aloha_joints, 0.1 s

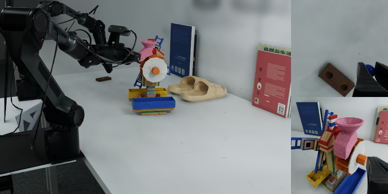R joints 37 58 -22 41 -29 -34, 292 -162 239, 94 29 -17, 30 -95 0, 0. L joints 17 107 -76 -15 53 60, 396 368 70, 23 -12 -96, -60 -80 -4, 19. Camera -200 -1169 451, 44 84 -30, 89 -46 1
[0.289, 1.860, -1.323, -0.262, 0.924, 1.042, 0.19, 0.650, 1.014, -0.391, 0.719, -0.511, -0.588, 0.00]

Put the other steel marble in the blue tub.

[0.226, 1.783, -1.280, -0.286, 0.888, 1.010, 0.00, 0.650, 1.014, -0.391, 0.719, -0.512, -0.588, 0.00]
